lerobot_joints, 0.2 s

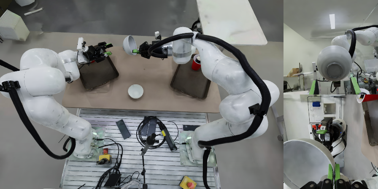R joints 20 -7 12 -126 97 123 -28, 433 67 337, 0 98 -19, 0 -19 -98, 4. L joints -20 -2 31 -142 -97 65 137, 435 218 348, 0 -91 42, -100 0 0, 55. Camera -208 14 1062, 44 0 -90, 4 -100 2
{"right_j1.pos": 19.6, "right_j2.pos": -6.6, "right_j3.pos": 12.1, "right_j4.pos": -126.2, "right_j5.pos": 97.3, "right_j6.pos": 122.8, "right_j7.pos": -27.5, "right_grip.pos": 5, "left_j1.pos": -20.2, "left_j2.pos": -2.0, "left_j3.pos": 31.2, "left_j4.pos": -141.9, "left_j5.pos": -97.5, "left_j6.pos": 64.7, "left_j7.pos": 137.1, "left_grip.pos": 65}

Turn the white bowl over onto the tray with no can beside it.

{"right_j1.pos": 19.6, "right_j2.pos": -6.6, "right_j3.pos": 12.1, "right_j4.pos": -126.2, "right_j5.pos": 97.3, "right_j6.pos": 122.7, "right_j7.pos": -27.5, "right_grip.pos": 0, "left_j1.pos": -21.7, "left_j2.pos": -2.7, "left_j3.pos": 29.5, "left_j4.pos": -142.7, "left_j5.pos": -99.7, "left_j6.pos": 66.9, "left_j7.pos": 137.5, "left_grip.pos": 66}
